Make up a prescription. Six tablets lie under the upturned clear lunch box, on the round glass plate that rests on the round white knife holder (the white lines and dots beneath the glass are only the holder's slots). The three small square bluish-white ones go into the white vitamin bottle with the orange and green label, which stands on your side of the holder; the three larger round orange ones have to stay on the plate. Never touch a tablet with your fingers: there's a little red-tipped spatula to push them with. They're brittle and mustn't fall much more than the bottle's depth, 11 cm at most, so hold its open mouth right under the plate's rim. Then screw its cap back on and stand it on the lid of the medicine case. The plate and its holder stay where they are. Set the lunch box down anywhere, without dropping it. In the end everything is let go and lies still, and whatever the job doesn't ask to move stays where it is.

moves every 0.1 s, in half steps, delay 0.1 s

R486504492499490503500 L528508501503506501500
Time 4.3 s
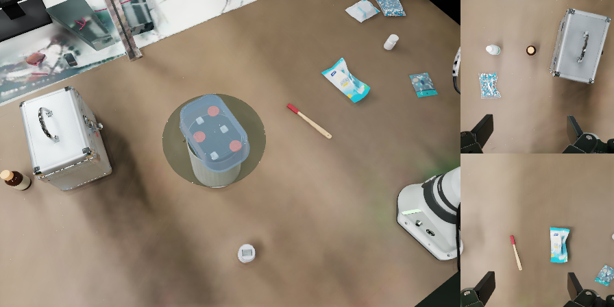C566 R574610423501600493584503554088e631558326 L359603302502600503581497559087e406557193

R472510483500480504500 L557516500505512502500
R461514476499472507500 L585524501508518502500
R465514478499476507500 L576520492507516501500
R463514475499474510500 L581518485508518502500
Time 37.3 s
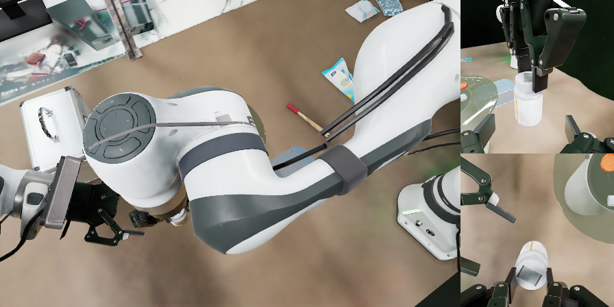C566 R472647283499600500587501550038e589576311 L460652283593536491490500400084e412557193

R503496496 L576550508500496500490
L571546513501494497485
L561540514500492496494
L547532515502492495489
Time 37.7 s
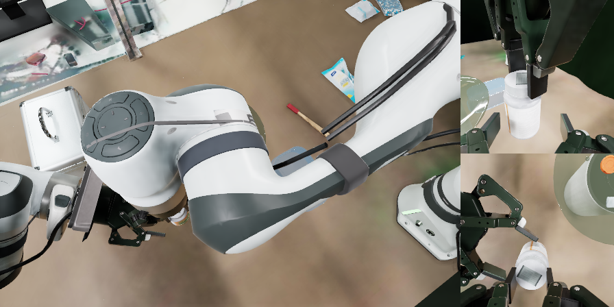C566 R472647283499600500586500551038e589576311 L470657282592539489488499401069e414557194

L541528516502492495494
L529522516502492495494
L522518515502492495500
L515514515503492494460
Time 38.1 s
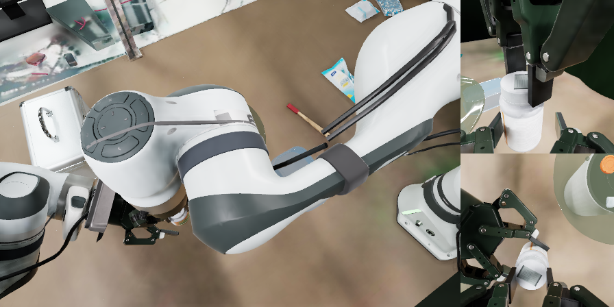C566 R472647283500600500586500551038e589576311 L474659282592539489488499401063e414558196

L510514515503492494460
L510514515503492494460
R498498505 L511514508502494495460
R498498505 L512512509502494495460
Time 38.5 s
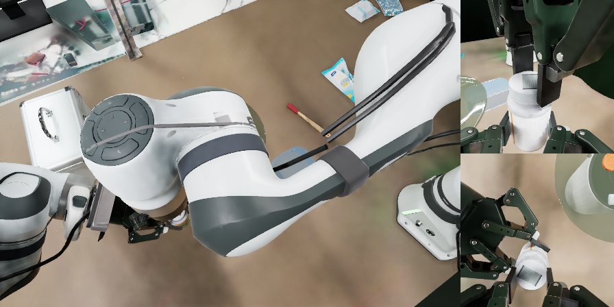C566 R473647281500600500586500551038e589576311 L474659283592539490490499401045e414558196

R498498505 L512512509502494495460
R498498505 L512512509502494495490
R498498505 L512512509502494495490
R498498505 L512512509502494495490
R498498505 L511514508502496495490
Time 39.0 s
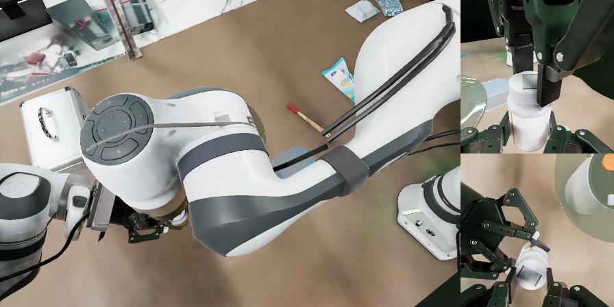C566 R473647282500600500586500552038e589576311 L474659283592538491491499400045e414558196

R497496504 L508514507
R495490503 L505512504
R495488503499488503490 L505510504
R495486503499472503490 L504508503
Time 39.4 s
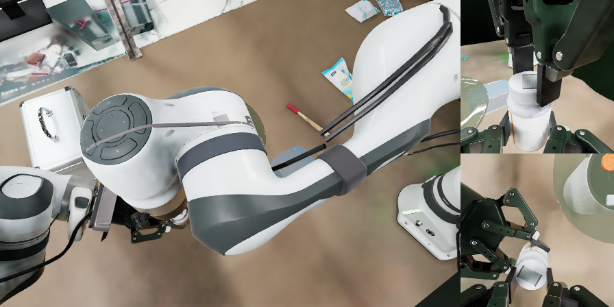C566 R473648282501600500585499552038e589576311 L475659284593536492492499400045e414558197

R494488501499458503490 L504508503
R495488498499448503490 L503510498
R495488496499444503490 L503510496
R495488496499444503490 L503510496
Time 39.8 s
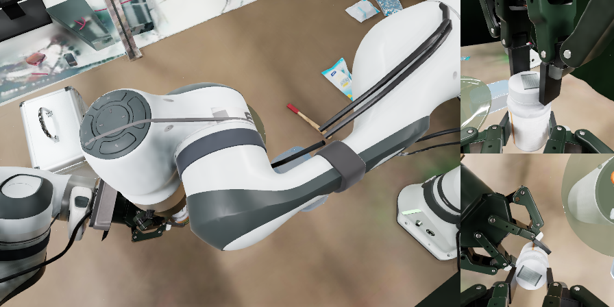C566 R474647283502600500572499569038e589576312 L475659285593536493493499400045e414558197

R495488496500444504490 L503510496
R495488496500444504490 L502510495
R495490496500442504490 L502510495
R494490497501444506490 L502510495
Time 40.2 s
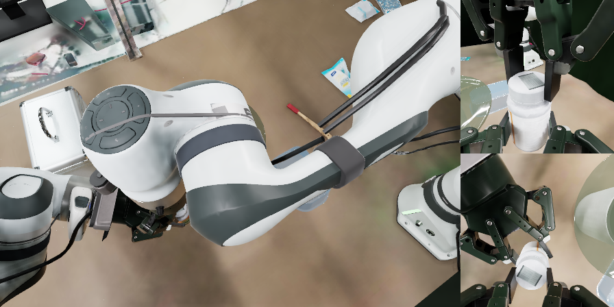C566 R474647284503600499551500586038e589577313 L475659285593536493493499400045e414558197

R494490497501444506490 L502510495
R494488497501444506490 L502510495
R494488497501444506490 L502510495
R494488497501444506490 L503508496
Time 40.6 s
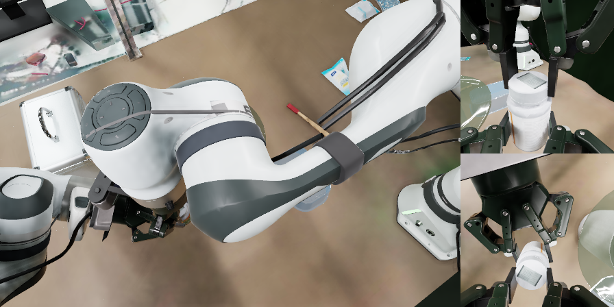C566 R474648284503600498525501597038e589577314 L475659285593536493493499400045e414558197

R492488498501446506490 L501508497
R492488498502446508490 L501508497
R490488499502446508490 L501508497
R490486499502446508490 L499506498
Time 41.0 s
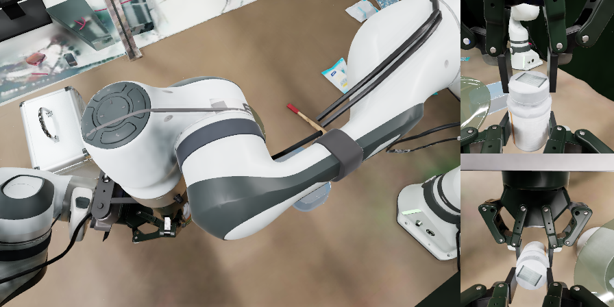C566 R474648284503600498498502600038e589577315 L475660284593536493493500400045e414558197

R490486499502446508490 L499506498
R490486499502446508490 L499506498
R490488499501460506490 L499506498
R490492499503476505490
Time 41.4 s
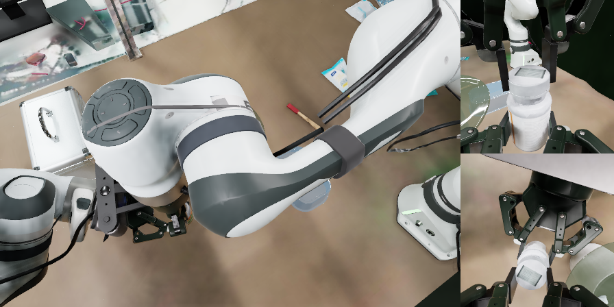C566 R474646284502600498472502596038e589578316 L475661284593536493492500400045e414558198

R492488498503488505490 L498492501
R495484496504494503490 L493488504
R500480496 L491488505
R500484496 L491488505
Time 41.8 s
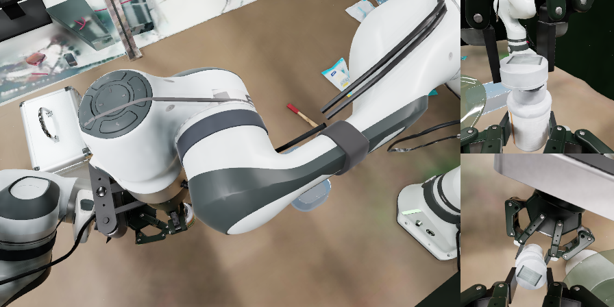C566 R473643285501600498469502595038e589577316 L476662283593536492491499400045e414559198

R502486495 L491488505
R502486495 L491488505
R502486495 L491488505
R502484495 L492490502
